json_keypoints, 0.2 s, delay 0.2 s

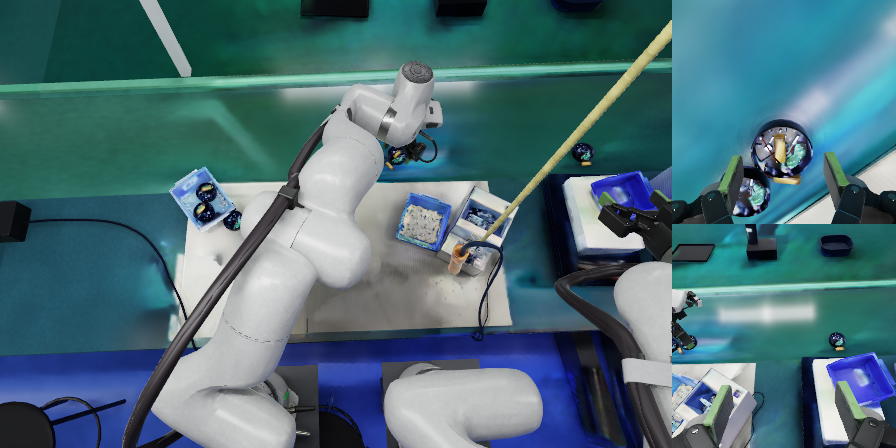R 351 -542 380, 83 1 -56, 1 -100 -1, 91. L 647 -183 26, -2 1 -100, -67 -74 1, 73. Camera 63 -5 1114, 33 0 -95, -3 -100 -2
{"right": {"points": [251.1, -543.8, 447.0, 350.5, -487.1, 381.0, 351.1, -597.7, 379.5]}, "left": {"points": [649.2, -184.6, 146.1, 615.6, -218.0, 26.4, 678.1, -148.8, 25.9]}}

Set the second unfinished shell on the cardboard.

{"right": {"points": [251.1, -543.8, 447.0, 350.5, -487.0, 381.0, 351.1, -597.7, 379.5]}, "left": {"points": [650.1, -185.2, 127.5, 618.8, -220.2, 7.6, 681.1, -150.8, 7.4]}}
